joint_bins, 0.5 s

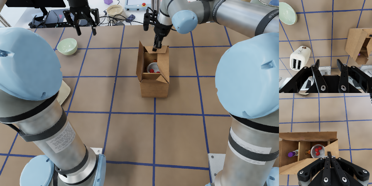R joints 106 -63 83 -116 -76 -72, 609 2 168, 1 26 -97, 100 -2 0, 0. L joints -85 -109 -68 -110 92 6, 555 300 323, -30 1 -95, -3 -100 0, 67. Camera 1 -2 775, 49 10 -87, 6 -100 -8

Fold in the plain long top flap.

131 122 122 139 128 131 0 128 128 128 128 128 128 193
